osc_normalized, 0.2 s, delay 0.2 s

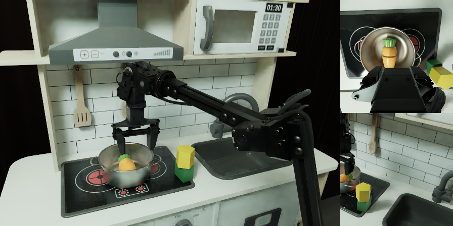R 350 149 91, 2 0 -100, -8 -100 0, 50. Camera -102 290 358, 84 -40 -38, -42 -91 4

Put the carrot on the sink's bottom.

[0.024, 0.016, -0.029, 0.006, -0.011, -0.001, -1.00]
